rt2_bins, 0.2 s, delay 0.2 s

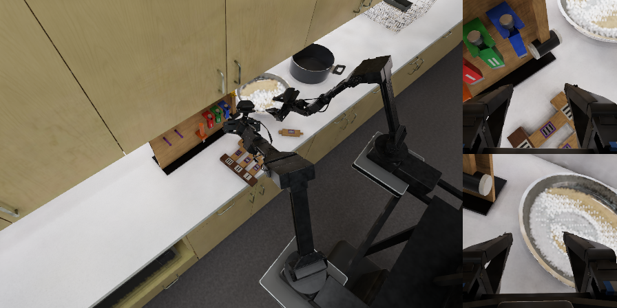R 526 -256 146, 88 2 -47, 15 -96 25, 63. L 548 -34 194, 62 -46 -64, -66 -75 -11, 63. Camera 85 525 1132, 35 -39 -86, -75 -67 0

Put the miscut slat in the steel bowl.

0 110 120 117 131 139 143 6 116 124 121 137 134 113 4
